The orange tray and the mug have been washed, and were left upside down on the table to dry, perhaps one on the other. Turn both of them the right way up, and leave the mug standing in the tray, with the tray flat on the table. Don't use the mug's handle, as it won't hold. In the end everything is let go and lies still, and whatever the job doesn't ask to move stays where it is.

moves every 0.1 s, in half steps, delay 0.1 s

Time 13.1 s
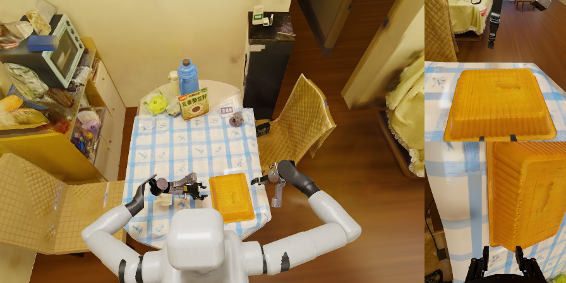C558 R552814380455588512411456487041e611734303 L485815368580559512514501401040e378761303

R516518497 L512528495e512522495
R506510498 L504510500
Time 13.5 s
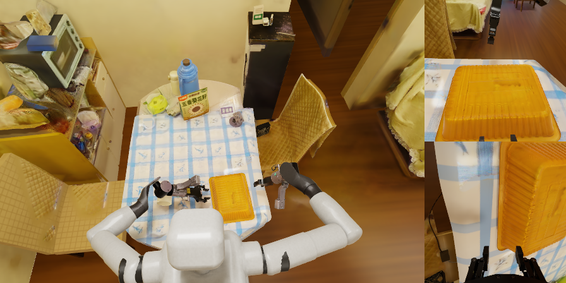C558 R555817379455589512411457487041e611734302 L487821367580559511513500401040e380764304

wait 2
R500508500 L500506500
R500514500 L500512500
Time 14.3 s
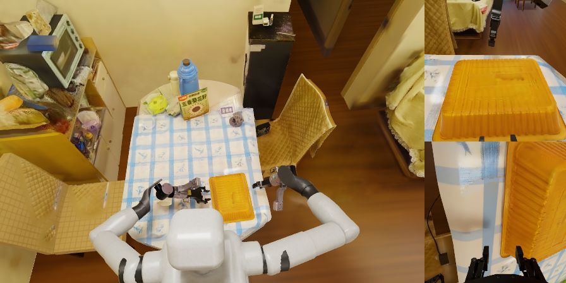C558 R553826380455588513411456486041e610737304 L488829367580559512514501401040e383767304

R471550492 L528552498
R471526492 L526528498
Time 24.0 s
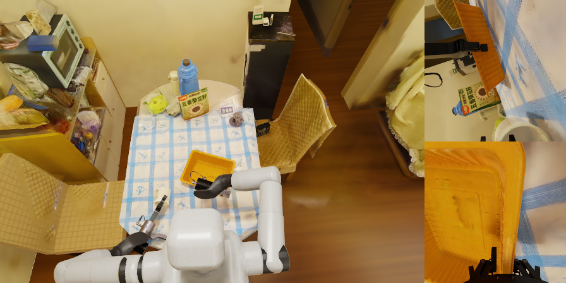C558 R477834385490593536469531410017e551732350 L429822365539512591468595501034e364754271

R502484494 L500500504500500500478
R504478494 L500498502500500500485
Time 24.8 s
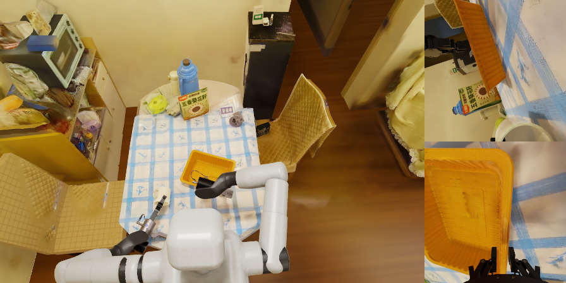C558 R480820380490593535469531410017e556722350 L429822366538512592468595502007e364754271

R529466494e521454490 L500490498
R535470495e523450488 L500482500
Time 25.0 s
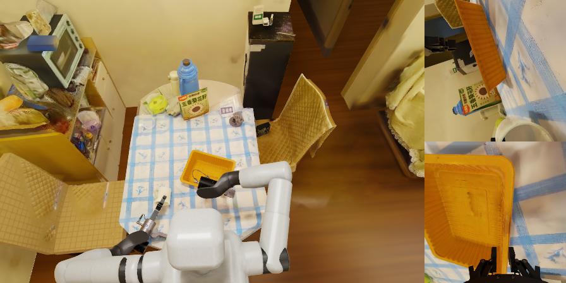C558 R482816379489593535469531410017e559718349 L429822366538512592468595501006e364754271

R560476497 L500470500
R579484494 L500462502
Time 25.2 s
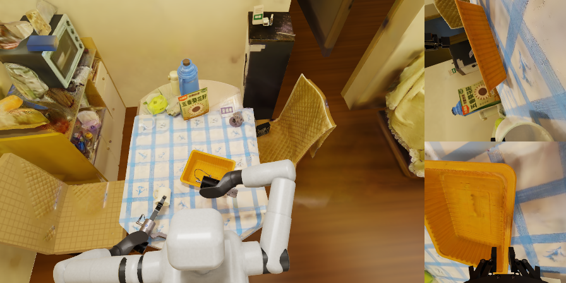C558 R486813378489593536469531410017e562714347 L429820365539513591468595500006e364753270

R591498495 L498462504
R591510495 L498464506
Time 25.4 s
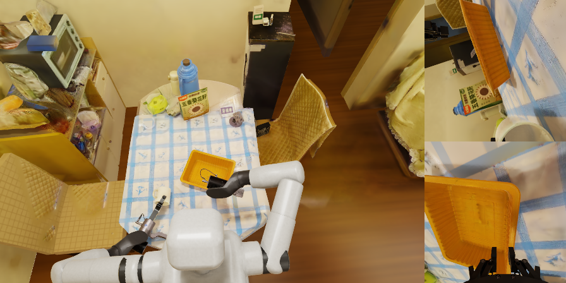C558 R494811378489593536470531410017e569712345 L430818365539513591468595500006e363751270

R568512498e546486476 L498474506
R546510498e525486484 L498480506
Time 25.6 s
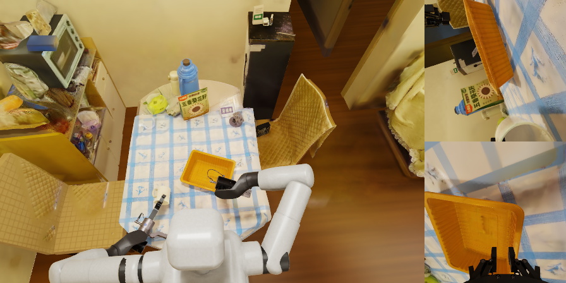C558 R502813377489593536470531410017e576712342 L429815365539513591468595500006e362749270

R522504502 L498488506
R510502499 L498488506
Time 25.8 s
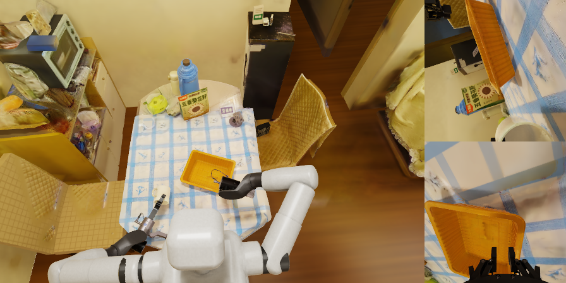C558 R505813377490593536469531410017e578711340 L429815365539513591468595500006e362748270

L498490504
L498490504
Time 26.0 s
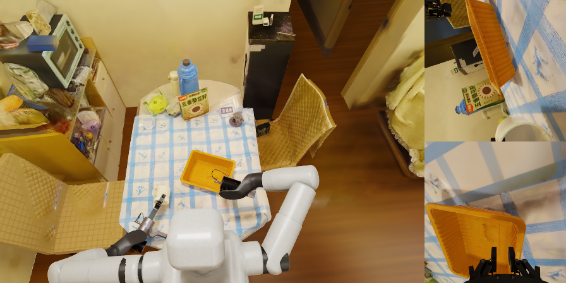C558 R506813377490593536469531410017e578710340 L429814365539513591468595500006e362748270

L498492504
L500492504
L500494504
L500496502
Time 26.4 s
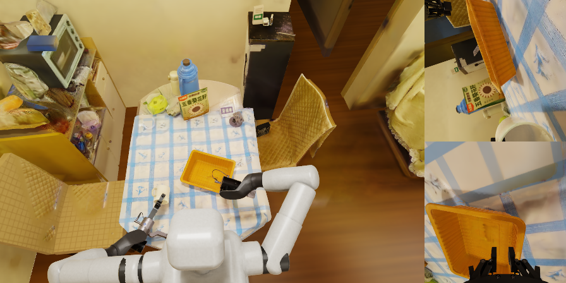C558 R506813377490593536469531410017e578710340 L429814365538512592468595501006e362748270

hold
hold
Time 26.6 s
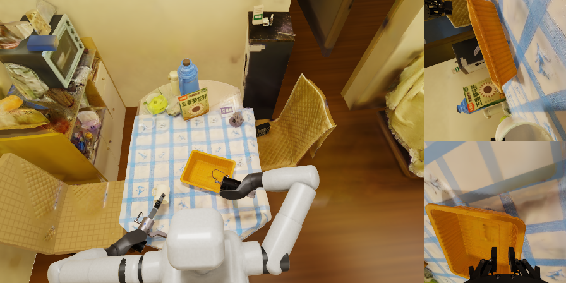C558 R506813377490593536469531410017e578710340 L429813366538512592468595501006e362748270

hold
L501490510496500498495
L501482518494498498495
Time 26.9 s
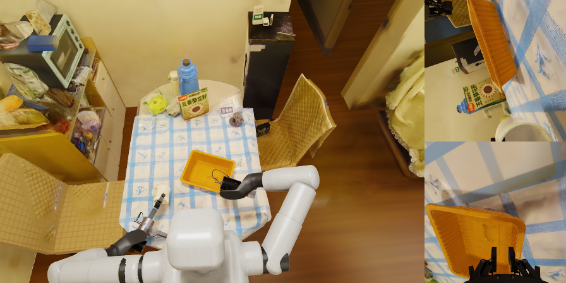C558 R506813377490593536469531410017e578710340 L429813366538513591468595500006e362748270

L511460541484494495495
L521448558475492492495
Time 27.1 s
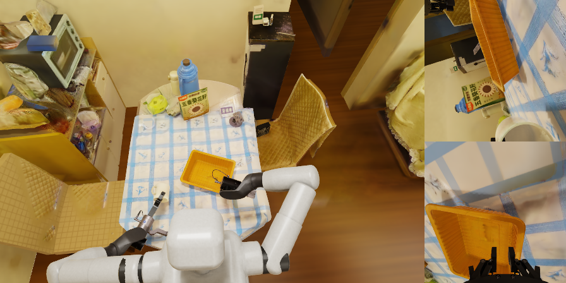C558 R506813377490593536469531410017e578710340 L429812369537516592469595496006e361746270

L544430578471490486495
L557434587463486483495
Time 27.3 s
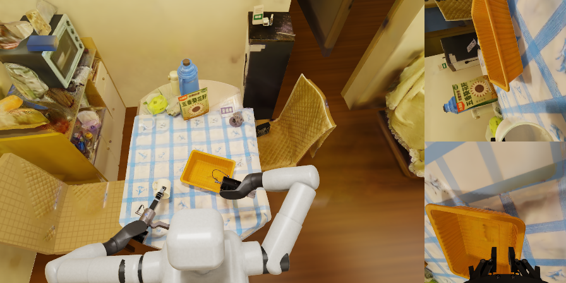C558 R506813377490593536469531410017e578710340 L431807375533526591473595483006e361745272

L575436590457484480495
L581438593457484480495
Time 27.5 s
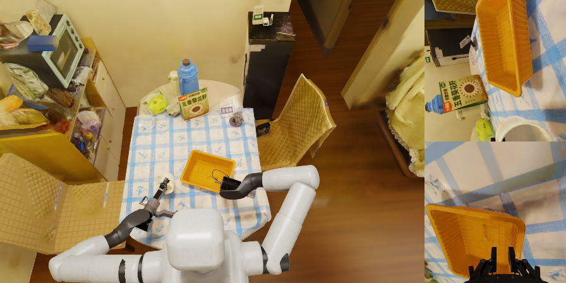C558 R506813377490593536469531410017e578710340 L438802385528542586482590461006e363749279

L589448590454482478495
L587458589452480478495
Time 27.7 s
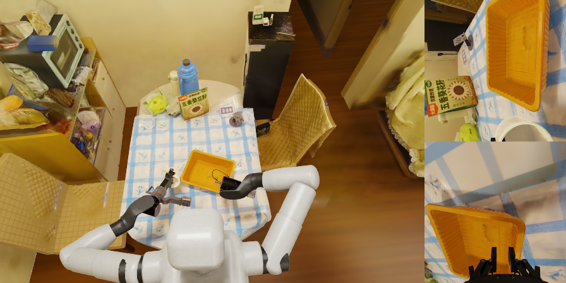C558 R506813377490593536469531410017e578710340 L444800391527552581489585449006e367754287

L589468584450482478495
L586476579448480478495
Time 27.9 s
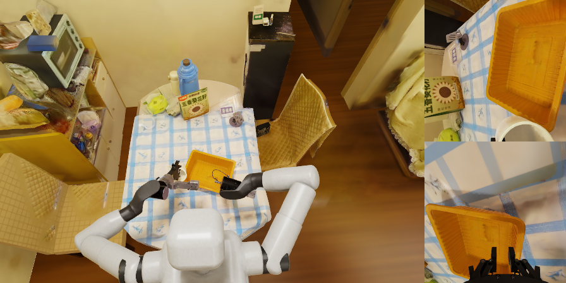C558 R506813377490593536469531410017e578710340 L452798399525566571499574432006e375758301

L580488571447480480495
L577498563447480480495
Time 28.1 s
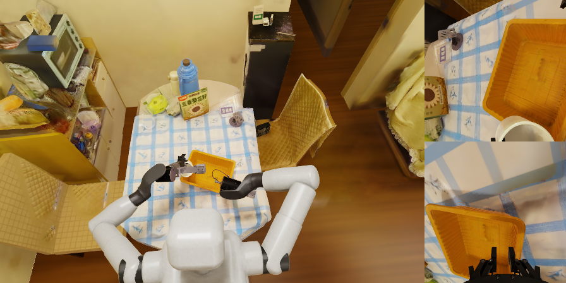C558 R506813377490593536469531410017e578710340 L461797406526577559510558419006e385758315

L574514550446478479495e615474590
L573524540444478479495
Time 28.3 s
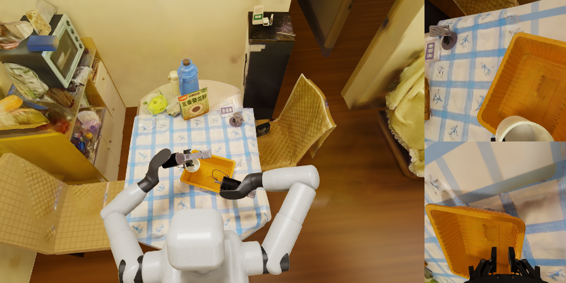C558 R506813377490593536469531410017e578710340 L468798411528585545520541411006e396755325

L568548524444480479495
L563566511445480481495
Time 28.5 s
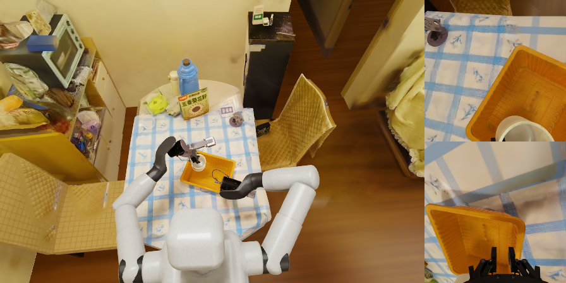C558 R506813377490593536469531410017e578710340 L475801415532590530529520407006e408753332

L545584494467488489495
L529588484488496495495
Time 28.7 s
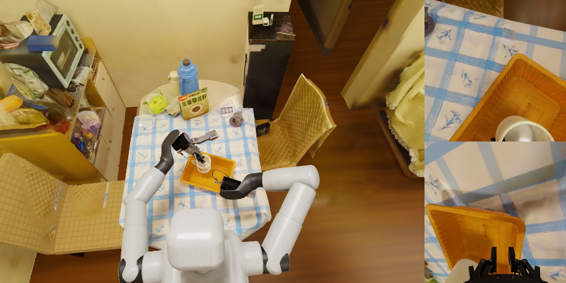C558 R506813377490593536469531410017e578710340 L481808416535592517536503407006e418751336

L514576481
L507556485e504510496
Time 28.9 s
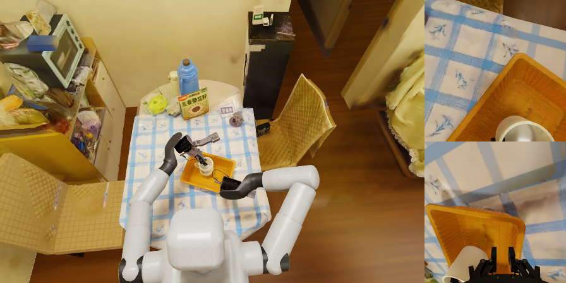C558 R506813377490593536469531410017e578710340 L482816415536592515537501407006e421754335

L505536492e502500500
L496534498
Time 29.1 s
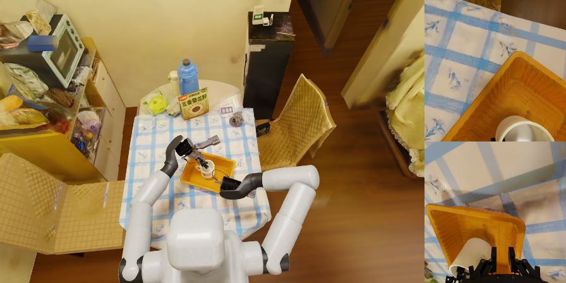C558 R506813377490593536469531410017e578710340 L484821414537592515537500407006e422755335

L498526498
L505524492
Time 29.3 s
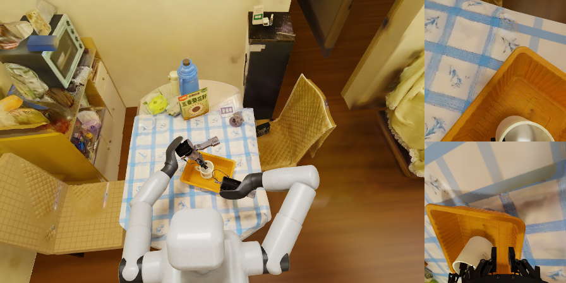C558 R506813377490593536469531410017e578710340 L483824414536592515537500407006e422756335

L504516494
L504508494
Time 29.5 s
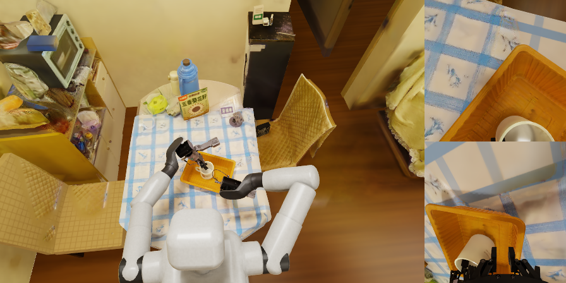C558 R506813377490593536469531410018e578710340 L483825414536592515537500407006e423756334

L502504494
L502504494
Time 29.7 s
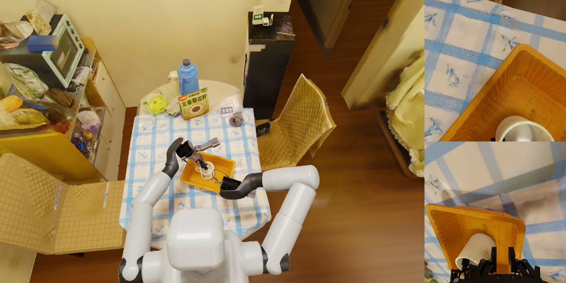C558 R506813377490593536469531410018e578710340 L483826414536592515537500407006e423756334

L502504494
L502502494
L502502496
hold
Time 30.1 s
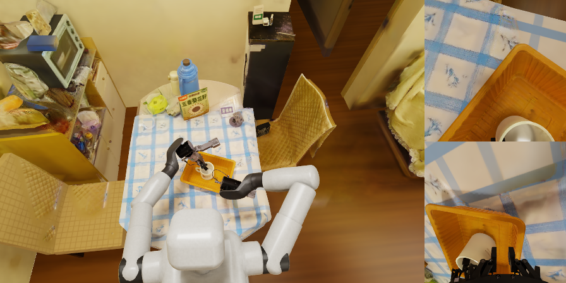C558 R506813377490593536469531410018e578710340 L483826414536592515537500407006e423756334

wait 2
L500500498498500500514
L500500498500500500510
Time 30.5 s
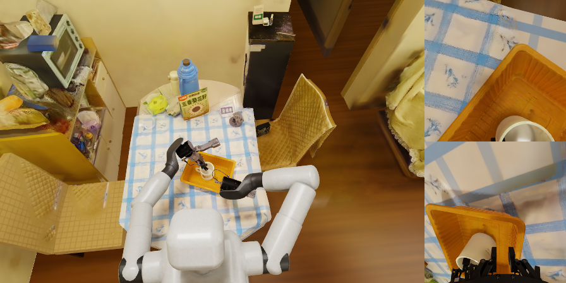C558 R506813377490593536469531410018e578710340 L483826413537592514537499407007e423756334

L498498500500500500519
L496498500500500500511
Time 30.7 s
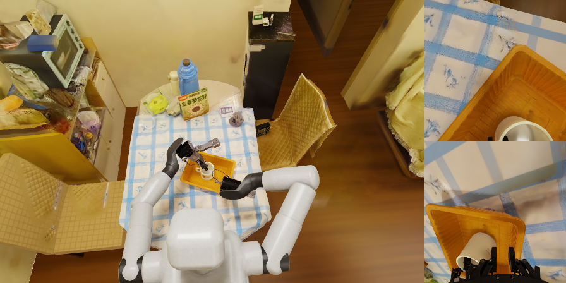C558 R506813377490593536469531410018e578710340 L484826413537592514537499407017e423756334

L494492500500500502508
L492486499
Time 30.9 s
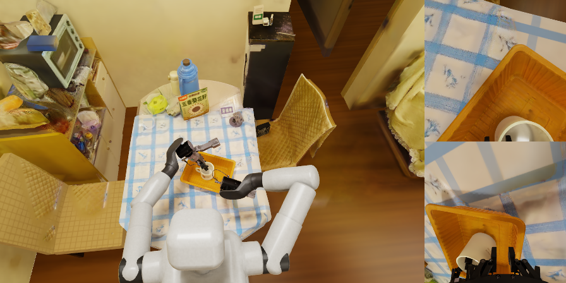C558 R506813377490593536469531410018e578710340 L483825413537592514537499407026e422756334

L484460497
L474438494
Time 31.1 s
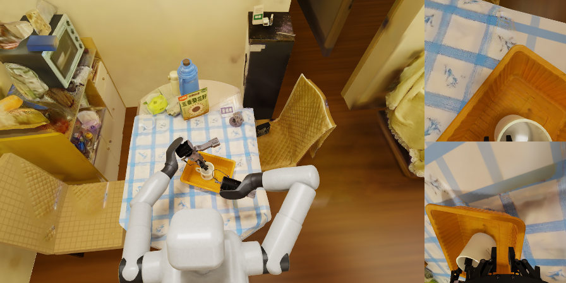C558 R506813377490593536469531410018e578710340 L483823412537592513536499407026e421755334

L472418496
L472410494
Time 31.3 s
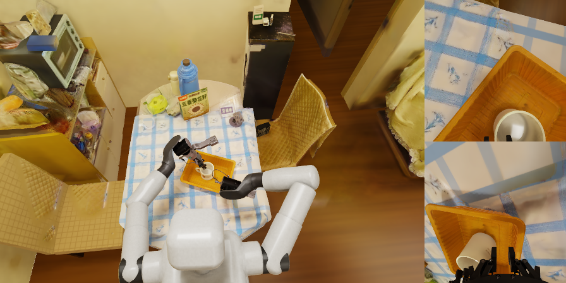C558 R506813377490593536469531410018e578710340 L480817412537592513537499407026e417753334

L480430496e461458505
L486454501e473462506
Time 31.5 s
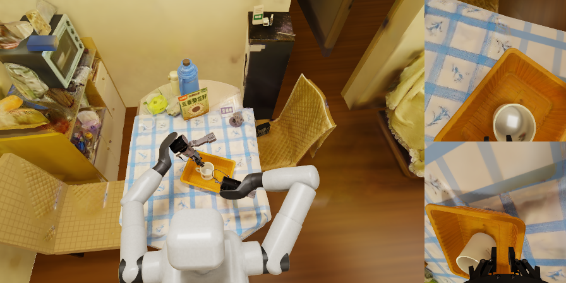C558 R506813377490593536469531410018e578710340 L478808411537592513536498407026e413750335

L488482503
L494492503
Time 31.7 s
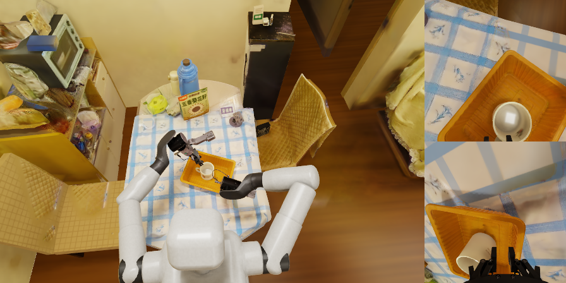C558 R506813377490593536469531410018e578710340 L477805411537592513536499407026e411747335

hold
hold
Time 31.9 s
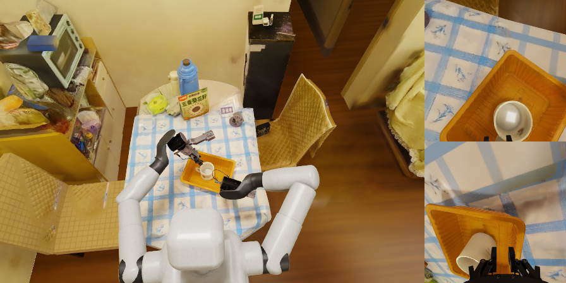C558 R506813377490593536469531410018e578710340 L477804411537592514536499407026e410746335

hold
hold
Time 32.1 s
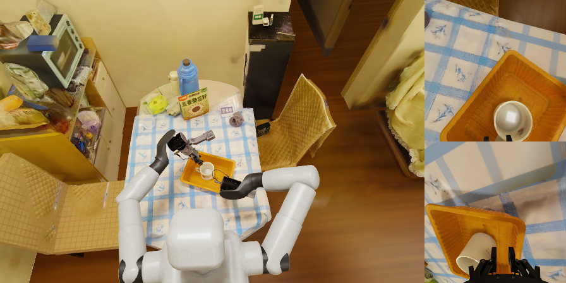C558 R506813377490593536469531410018e578710340 L477804411537592514536499407026e410746335

hold
hold
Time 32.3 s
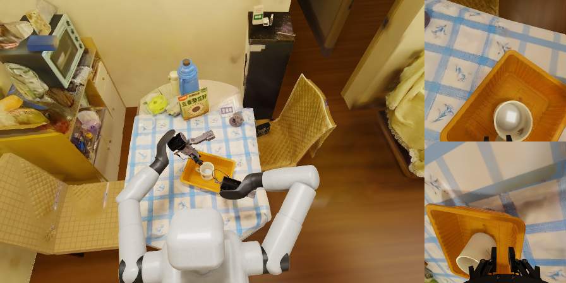C558 R506813377490593536469531410018e578710340 L477804411536592514536499407026e410746335

hold
hold
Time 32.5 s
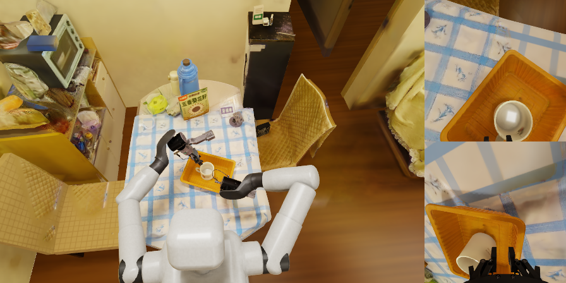C558 R506813377490593536469531410018e578710340 L477804411536592514536499407026e410746335

hold
hold
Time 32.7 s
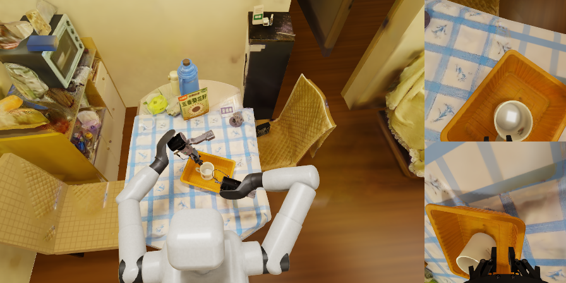C558 R506813377490593536469531410018e578710340 L477804411536592514537500407026e410746335

hold
hold
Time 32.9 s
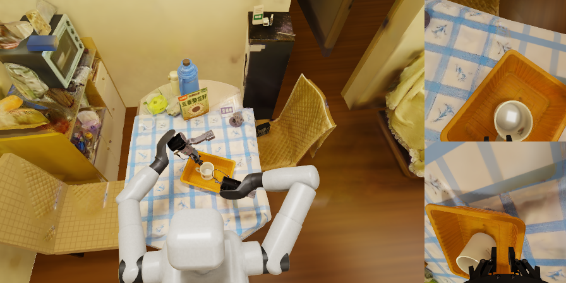C558 R506813377490593536469531410018e578710340 L477804411536592514537500407026e410746335

done
